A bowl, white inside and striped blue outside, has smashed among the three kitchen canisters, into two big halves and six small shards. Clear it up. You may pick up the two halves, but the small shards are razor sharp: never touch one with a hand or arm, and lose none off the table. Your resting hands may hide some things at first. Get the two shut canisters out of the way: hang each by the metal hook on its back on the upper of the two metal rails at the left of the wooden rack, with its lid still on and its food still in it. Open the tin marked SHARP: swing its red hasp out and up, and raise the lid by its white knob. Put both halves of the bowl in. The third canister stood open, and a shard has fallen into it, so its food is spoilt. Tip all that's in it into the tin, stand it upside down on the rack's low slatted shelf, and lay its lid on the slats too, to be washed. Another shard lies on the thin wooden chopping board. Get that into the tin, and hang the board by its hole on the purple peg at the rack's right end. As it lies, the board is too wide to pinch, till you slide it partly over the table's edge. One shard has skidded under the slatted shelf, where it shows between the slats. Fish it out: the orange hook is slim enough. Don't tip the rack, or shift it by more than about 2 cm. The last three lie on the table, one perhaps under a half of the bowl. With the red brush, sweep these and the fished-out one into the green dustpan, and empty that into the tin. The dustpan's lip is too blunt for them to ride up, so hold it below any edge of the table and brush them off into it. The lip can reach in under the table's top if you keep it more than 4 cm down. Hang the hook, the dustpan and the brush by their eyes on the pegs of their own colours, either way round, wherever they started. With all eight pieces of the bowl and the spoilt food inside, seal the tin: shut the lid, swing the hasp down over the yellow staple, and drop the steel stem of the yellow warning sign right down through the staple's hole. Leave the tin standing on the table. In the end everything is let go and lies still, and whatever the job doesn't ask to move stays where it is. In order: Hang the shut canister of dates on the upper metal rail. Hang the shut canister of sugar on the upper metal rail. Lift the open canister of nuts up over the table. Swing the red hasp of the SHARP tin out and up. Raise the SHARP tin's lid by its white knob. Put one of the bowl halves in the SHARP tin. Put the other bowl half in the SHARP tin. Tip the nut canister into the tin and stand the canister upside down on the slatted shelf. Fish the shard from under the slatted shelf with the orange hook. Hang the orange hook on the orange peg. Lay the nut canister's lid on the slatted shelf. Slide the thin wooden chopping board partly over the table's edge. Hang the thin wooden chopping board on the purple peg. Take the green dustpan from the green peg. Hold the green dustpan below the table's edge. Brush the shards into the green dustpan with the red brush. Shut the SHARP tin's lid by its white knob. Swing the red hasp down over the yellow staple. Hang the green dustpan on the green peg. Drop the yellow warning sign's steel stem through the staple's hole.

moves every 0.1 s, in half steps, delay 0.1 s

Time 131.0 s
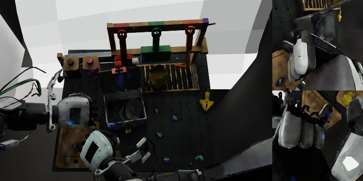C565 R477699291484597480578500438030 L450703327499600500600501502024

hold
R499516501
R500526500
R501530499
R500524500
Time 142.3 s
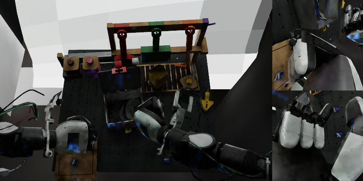C565 R517688322540584536591466477027 L450705309498600497600502501066

R464488436510484475500 L499486514506500497500
R470492449505488485500 L499488514506498497500
R462500454504486483500 L499488514506498497500
R457502458510482475500 L499488514506500497500
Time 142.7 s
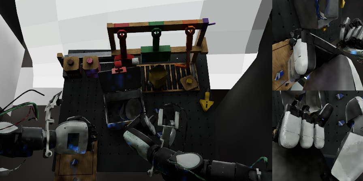C565 R511686313549574545587453482027 L450705309498600497600502500066

R452508452510480472500 L501486513506500497500
R443510449509476474500 L499486514507498499500
R443510449509474474500 L499486514506498497500
R445512450509476474500 L499486514506500497500
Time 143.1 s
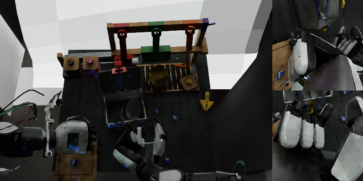C565 R503688305556558559577437489027 L449705309497600497600503501066

R446514449509476474500 L499486514506500497500
R445514447509474474500 L502486514507498496500
R445516447507472475500 L501486516507498496500
R446516446507472475500 L499486514506500497500
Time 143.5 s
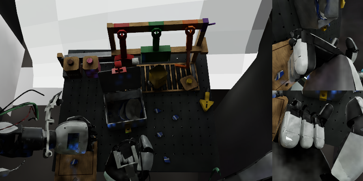C565 R493690296555541573564423495027 L450705309498600497600502501066

R447516443507474475500 L499488514506500497500
R448516442507474475500 L501488513506500497500
R447516440507472475500 L499486514506498497500
R448518439507472475500 L499486514506498497500
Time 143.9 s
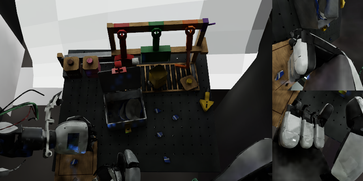C565 R484692286546525585548412500027 L450705309498600497600502500066

R450520438506472476500 L499486514506498497500
R451520436506470476500 L499486514506500497500
R454524439506470476500 L499486514506500497500
R455528441507472478500 L499488514506498497500
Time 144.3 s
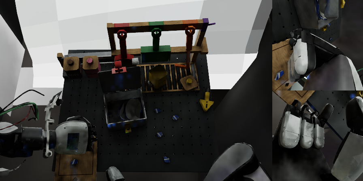C565 R475696274531512594531405502027 L449705308498600496600503500066

R455534446507472478500 L501486516506498497500
R455538449504470478500 L501486513506500497500
R461544460503472479500 L502486514507500496500
R468542473502478482500 L501486516507500496500
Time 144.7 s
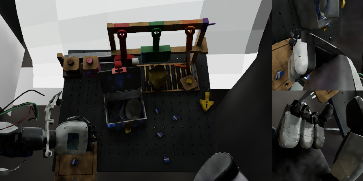C565 R466703264511504599515401502027 L449705309498600496600502500066

R477536483504484486500 L499488514506498497500
R480530499502488490500 L499488514506498497500
R483526508500490492500 L499486514506498497500
R487522512502492493500 L501486513506500497500
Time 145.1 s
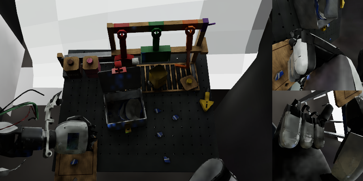C565 R463709263501501600505400501027 L450705309498600497600502501066

R488516511500494494500 L501486513507500499500
R490514509499496496500 L499488514507500499500
R490514509499496496500 L499488514506498497500
R490512509500494497500 L499486514506498497500
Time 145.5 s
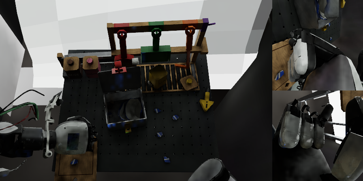C565 R461712264496500600501400500027 L449705309497600497600503500066

R490510509500494497500 L501486513506500497500
R494508508 L499486514506500497500
R498506507 L499486514507498496500
R498502504 L501486516507498496500
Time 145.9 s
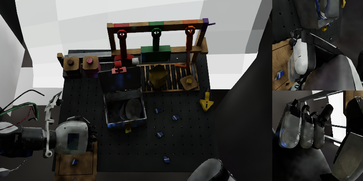C565 R459714264494500600499400499027 L449705309497600497600503500066

R498500504 L499488514506498497500
R498500504 L498488513
L499488514
L501488513
L501486513506500497500
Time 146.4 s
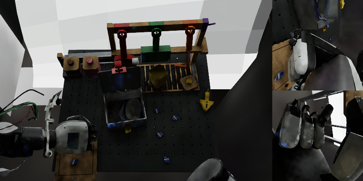C565 R459714264493500600499400500027 L450705309498600497600502501066

L501486513506500497500
L499488514506500497500
L499488514506500497500
L501488513506498497500
L499486514506498497500
L499486514506500497500
R499500514 L501486513506500497500
R499500525 L501488513506500497500
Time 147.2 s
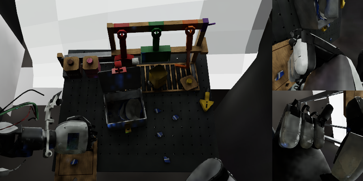C565 R458714265493501600500400501027 L449705309497600497600503501066

R501498534 L501488513506498497500
R503500530501500499500 L499488514506498497500
R503500524 L499486514506500497500
R503500519 L502486514506500497500
